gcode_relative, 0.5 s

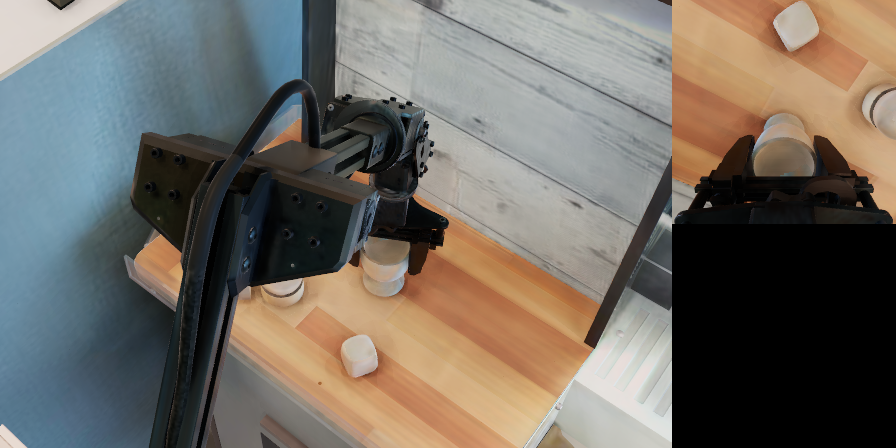R 373 125 45, -1 0 -100, -51 86 0, 46. Camera 4 -131 659, 47 40 -79, 65 -76 0

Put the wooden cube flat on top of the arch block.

G91 G1 X-0.2 Y1.4 Z11.2 A0.1 B-0.3 C0.0 S56.0
